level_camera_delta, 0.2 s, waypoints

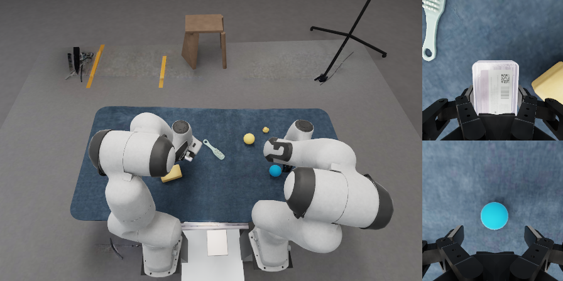R 356 1046 504, 0 100 1, 5 1 -100, 85. L -137 1107 592, -4 99 16, -46 12 -88, 56. Camera 1181, 0 86 52, 100 0 0

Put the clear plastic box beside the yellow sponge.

R500500500500500500499 L443507515487500497460
